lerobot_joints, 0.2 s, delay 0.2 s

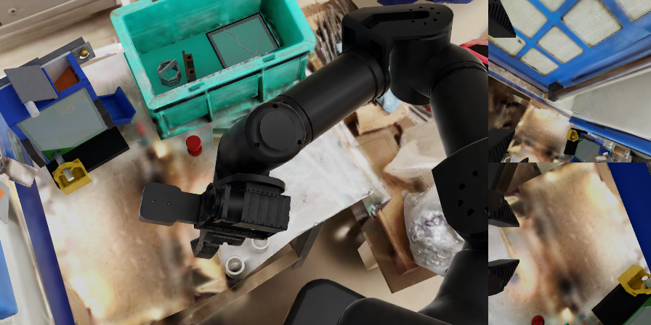R joints -46 -56 56 -131 -138 46 -86, 346 -151 113, 30 5 -95, 37 -93 7, 43. L joints 136 39 -171 -117 -164 69 47, 265 227 540, 56 -11 -82, -18 -98 1, 108. Camera 178 19 1032, 16 -31 -94, -88 -47 0
{"right_j1.pos": -45.7, "right_j2.pos": -56.1, "right_j3.pos": 55.8, "right_j4.pos": -131.1, "right_j5.pos": -137.9, "right_j6.pos": 46.0, "right_j7.pos": -86.1, "right_grip.pos": 40, "left_j1.pos": 135.5, "left_j2.pos": 38.7, "left_j3.pos": -170.6, "left_j4.pos": -117.5, "left_j5.pos": -164.1, "left_j6.pos": 68.9, "left_j7.pos": 46.6, "left_grip.pos": 100}

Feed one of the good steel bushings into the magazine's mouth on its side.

{"right_j1.pos": -50.2, "right_j2.pos": -54.0, "right_j3.pos": 63.4, "right_j4.pos": -127.6, "right_j5.pos": -146.5, "right_j6.pos": 45.0, "right_j7.pos": -89.2, "right_grip.pos": 41, "left_j1.pos": 135.5, "left_j2.pos": 38.7, "left_j3.pos": -170.6, "left_j4.pos": -117.5, "left_j5.pos": -164.1, "left_j6.pos": 68.9, "left_j7.pos": 46.6, "left_grip.pos": 100}
